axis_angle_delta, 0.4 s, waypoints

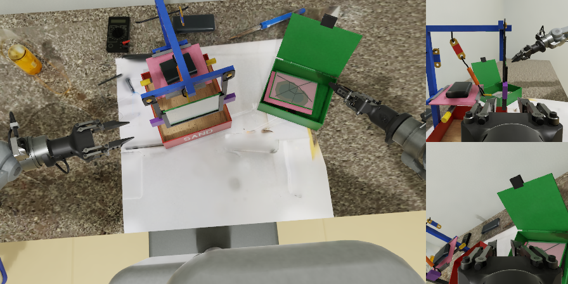R 454 -329 226, 75 52 -41, 13 -72 -69, 26. L 370 190 240, 25 -95 -17, -97 -26 2, 39. Camera 129 1 1044, 24 -2 -97, -7 -100 0

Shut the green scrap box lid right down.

right position: 4.5 -1.3 1.1; rotation: -0.71 -0.30 0.64 11.8; gripper: 3.0
left position: 0.2 0.0 0.1; rotation: 0.02 -0.70 0.71 0.3; gripper: 4.0
